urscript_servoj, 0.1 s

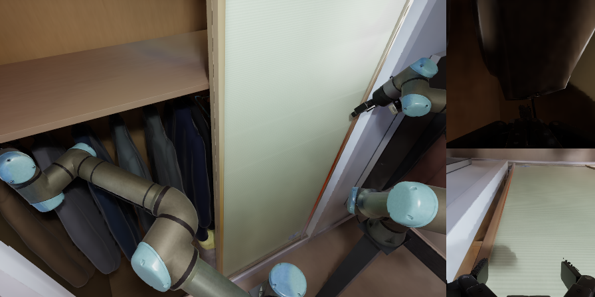R joints 45 -127 111 -95 -70 -41, 372 -357 1418, 47 1 -88, -1 100 0, 87. L joints 130 -38 29 -154 -104 11, 718 1004 1509, 85 43 -30, -42 90 10, 0. Camera -155 615 2063, 64 -34 -69, -47 -88 0
servoj([0.7827, -2.2228, 1.9420, -1.6602, -1.2279, -0.7229]) # right
rq_move(0) # right
servoj([2.2715, -0.6597, 0.5001, -2.6810, -1.8095, 0.1948]) # left
rq_move(254) # left

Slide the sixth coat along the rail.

servoj([2.2719, -0.6541, 0.4943, -2.6832, -1.8014, 0.1928]) # left
rq_move(255) # left
